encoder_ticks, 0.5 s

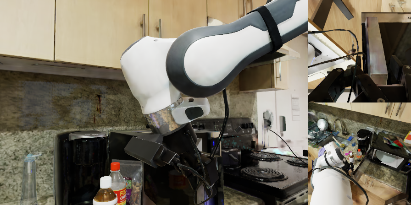R joints -25 -2 44 -116 -16 92 146, 438 73 218, -27 -41 -87, 84 -54 -1, 50. Camera 316 530 390, 47 -88 5, -88 -47 -1
1768,2025,2547,727,1863,3091,3713,50

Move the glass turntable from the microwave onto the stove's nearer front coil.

1782,2042,2553,792,1852,3033,3717,72
